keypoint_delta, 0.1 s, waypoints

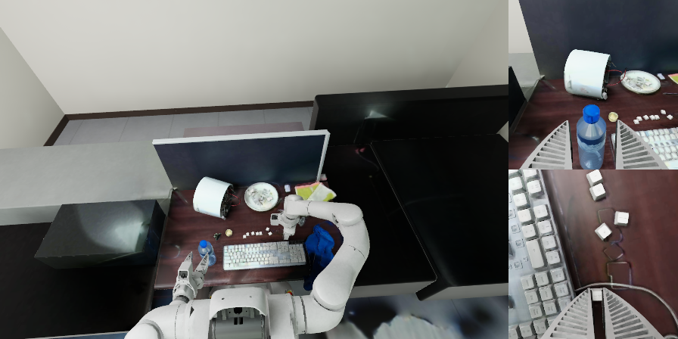R 143 1322 623, -3 100 1, 15 0 99, 13. L -270 1083 424, 3 50 86, 100 0 -3, 60. Camera 1339, -2 76 65, 100 3 0

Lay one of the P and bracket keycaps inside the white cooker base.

R501500499501500509499501492 L500500500505500500496500501
